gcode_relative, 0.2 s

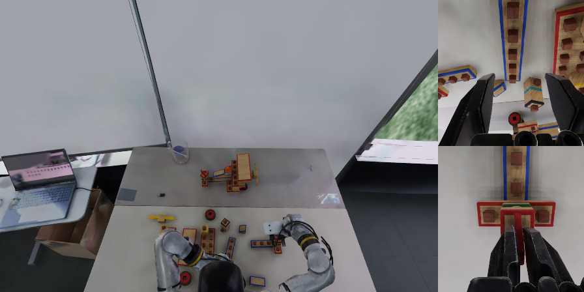R 267 -256 88, 1 13 -99, 100 -1 1, 6. L 179 -13 114, 35 -13 -93, 30 96 -3, 43. Camera -67 -1 1086, 65 -1 -76, -3 -100 -2

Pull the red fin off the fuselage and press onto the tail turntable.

T1 G91 G1 X-1.7 Y-0.6 Z-3.5 A0.0 B0.5 C-0.1 S0.0
T2 G91 G1 X0.0 Y0.0 Z0.0 A0.0 B0.0 C0.0 S43.1
